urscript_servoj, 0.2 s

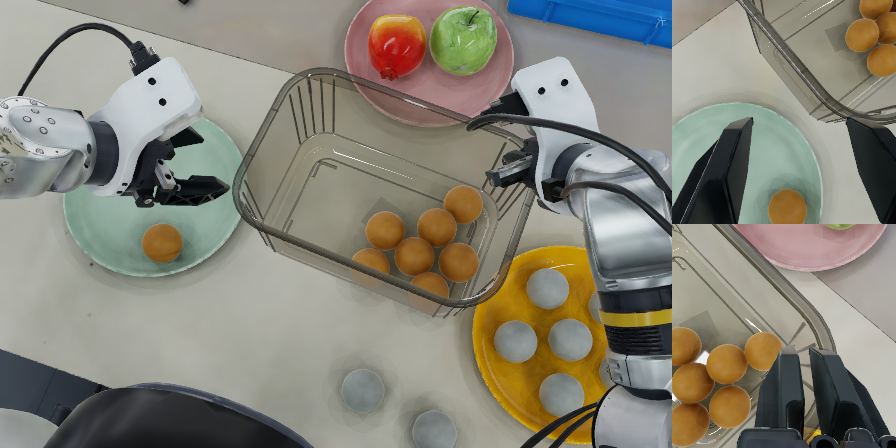R joints -72 -43 36 17 36 72 35, 397 -101 118, 43 40 -81, 67 -74 -1, 7. L joints -34 76 -5 -22 -77 71 -16, 292 155 142, 49 -47 -74, -66 -75 3, 51. Camera 68 -43 695, 35 12 -93, 33 -94 0
servoj([-1.2576, -0.7556, 0.6253, 0.3024, 0.6339, 1.2624, 0.6094]) # right
rq_move(234) # right
servoj([-0.5882, 1.3187, -0.0929, -0.3809, -1.3406, 1.2314, -0.2838]) # left
rq_move(96) # left

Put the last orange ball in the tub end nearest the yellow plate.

rq_move(255) # right
servoj([-0.1960, 1.2975, 0.2302, -0.4655, -1.4729, 1.1441, -0.0478]) # left
rq_move(91) # left
